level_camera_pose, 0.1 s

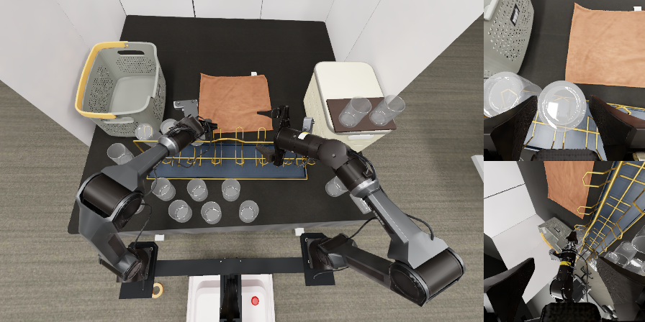R 81 534 329, -65 51 56, 0 74 -67, 97. L -146 690 434, -13 83 54, 99 5 16, 77. Camera 850, 4 92 40, 100 -4 0
R520634332435551556500574433097 L464673359487583554599505516077

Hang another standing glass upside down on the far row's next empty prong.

R520634332435551556500574433098 L464673358487584553599505515077
